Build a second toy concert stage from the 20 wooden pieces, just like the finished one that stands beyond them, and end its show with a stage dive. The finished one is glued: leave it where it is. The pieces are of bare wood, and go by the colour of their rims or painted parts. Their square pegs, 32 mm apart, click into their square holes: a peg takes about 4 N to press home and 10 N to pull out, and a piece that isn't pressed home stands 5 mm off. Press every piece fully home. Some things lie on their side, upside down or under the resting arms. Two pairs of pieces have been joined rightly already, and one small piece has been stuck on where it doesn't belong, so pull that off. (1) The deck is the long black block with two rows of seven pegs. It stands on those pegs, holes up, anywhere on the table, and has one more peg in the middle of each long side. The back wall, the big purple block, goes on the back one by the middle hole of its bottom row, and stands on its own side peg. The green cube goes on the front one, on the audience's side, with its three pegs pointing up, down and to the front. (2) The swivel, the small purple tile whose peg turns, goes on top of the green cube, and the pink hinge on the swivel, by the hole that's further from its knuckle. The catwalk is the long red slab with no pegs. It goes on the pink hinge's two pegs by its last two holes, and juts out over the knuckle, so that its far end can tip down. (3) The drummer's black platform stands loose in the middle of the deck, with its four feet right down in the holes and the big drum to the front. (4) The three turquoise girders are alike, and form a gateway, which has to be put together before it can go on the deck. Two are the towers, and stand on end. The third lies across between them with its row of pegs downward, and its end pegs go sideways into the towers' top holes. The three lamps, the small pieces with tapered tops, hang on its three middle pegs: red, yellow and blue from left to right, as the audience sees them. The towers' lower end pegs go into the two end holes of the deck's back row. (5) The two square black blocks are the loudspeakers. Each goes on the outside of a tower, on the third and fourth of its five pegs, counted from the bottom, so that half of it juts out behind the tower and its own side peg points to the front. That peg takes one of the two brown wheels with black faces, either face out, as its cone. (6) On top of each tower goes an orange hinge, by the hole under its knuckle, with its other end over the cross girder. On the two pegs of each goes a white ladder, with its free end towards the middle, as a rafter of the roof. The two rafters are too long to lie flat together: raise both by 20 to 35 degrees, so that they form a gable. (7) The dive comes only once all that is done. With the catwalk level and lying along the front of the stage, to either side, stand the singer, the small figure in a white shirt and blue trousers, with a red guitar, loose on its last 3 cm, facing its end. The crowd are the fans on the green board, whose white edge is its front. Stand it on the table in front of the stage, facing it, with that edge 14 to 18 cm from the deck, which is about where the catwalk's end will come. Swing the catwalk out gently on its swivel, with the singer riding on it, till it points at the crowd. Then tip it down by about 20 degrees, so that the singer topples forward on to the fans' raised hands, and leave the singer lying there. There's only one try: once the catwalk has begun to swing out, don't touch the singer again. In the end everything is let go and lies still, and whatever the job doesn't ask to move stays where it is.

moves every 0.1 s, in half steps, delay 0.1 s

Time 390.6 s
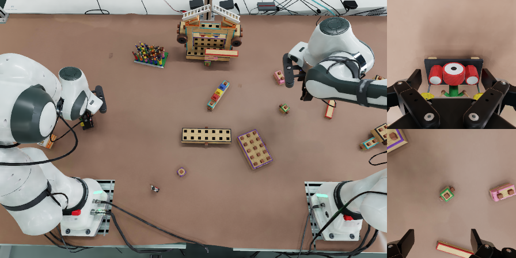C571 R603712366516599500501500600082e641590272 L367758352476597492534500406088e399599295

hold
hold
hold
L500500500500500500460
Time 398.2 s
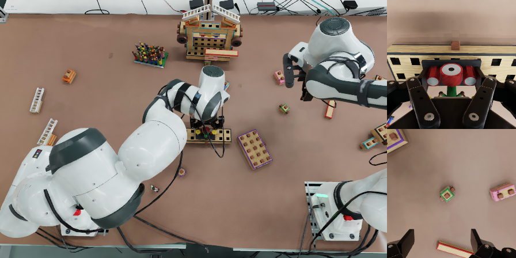C571 R603712366516599500502500600082e642590272 L507747333497597475600502498069e445623267

L510514496
L510514496
L510514496
L510514496
L510514496
L510514496
L510514498
L510514498
L510514498
L510514498
L510514498
L510514498
L510514498
L510514498
L510512496
L510512494
L508512494
L508512494
L506512496
L506512498
L506512500
L508512502
L510512502
L512512502
L514512502
L516512500
L516512498
L516512494
L512512494
L508512492
L504512492
L502512492
L500512494
L498512498
L498512500
L500512504
L502512506
L506512506
L508512506
L512512504
L514512500
L514512498
L512512494
L510512492
L506512496
L504514498
L504514498
L504514498
L504514498
L504514498
L504514498
L504514498
L504514498
L504514498
L504514498
L504514498
L504514498
L504514498
L504514498
L502516498
L500518498
L500520500
L500522498
L500522498
L498522498
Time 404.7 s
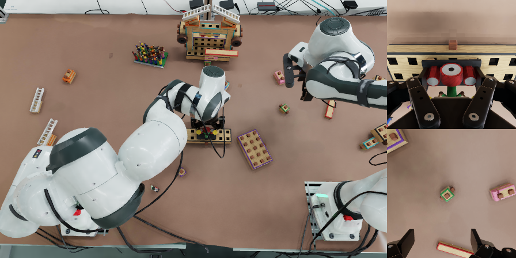C571 R603712366516599500502500600082e642590272 L508747333498597475600502498069e445623267

L498522498
L498522498
L498522498
L498522498
L498522498
L498522500
L498522500
L498522498
L498522498
L498522500
L498522498
L498516500
L500512500
L500506500
L500500500
L500494500
L500490500
L500490500
L500490500
L500490500
L500490500
L500490498
L498490498
L498490496
L498490494
L496494494
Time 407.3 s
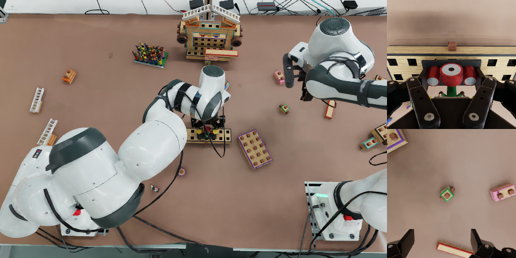C571 R603712366516599500502500600082e642590272 L508747334499597475600501498069e444623267

L496496494
L496500494
L498500496
hold
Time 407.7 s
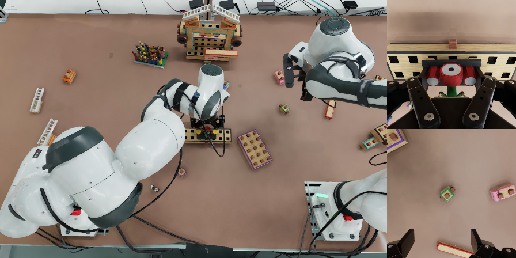C571 R603712366516599500502500600082e642590272 L508746333500597474600500499069e444622268

hold
hold
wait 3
L502508502504500500490
L504514500
